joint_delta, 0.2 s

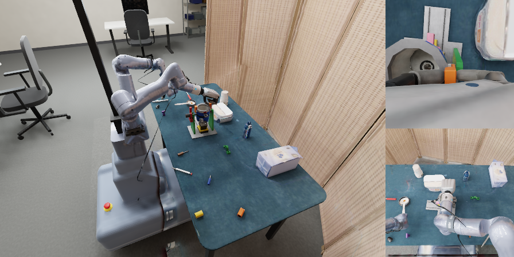R joints 106 -87 25 -80 42 75 -71, 497 23 206, -1 27 -96, 100 5 1, 14, tips -6 111 104, -24 128 132, -28 82 82, -48 88 81, -64 89 70. L joints -63 -93 1 -65 -71 92 49, 245 501 39, -29 1 -96, 7 100 0, 26, tips -17 107 107, -2 130 135, 8 89 66, 27 85 67, 45 85 61. Camera 66 -923 873, 24 73 -65, 95 -32 -1

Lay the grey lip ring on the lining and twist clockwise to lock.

R516480507533524532501486t500500501i500500500 L500500500500500500500506t500500500i500500500
